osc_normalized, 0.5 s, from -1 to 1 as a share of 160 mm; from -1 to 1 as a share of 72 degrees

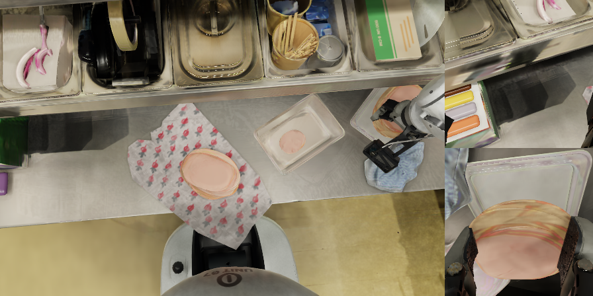R 385 -427 68, 11 -13 -98, 76 65 0, 75. L 356 455 307, 90 -35 -28, -36 -93 0, 120. Camera 241 0 762, 17 -2 -99, -9 -100 0

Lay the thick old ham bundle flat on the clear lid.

[0.006, 0.000, -0.032, -0.001, -0.001, 0.001, 0.00, 0.000, 0.000, 0.000, 0.000, 0.000, 0.000, -1.00]
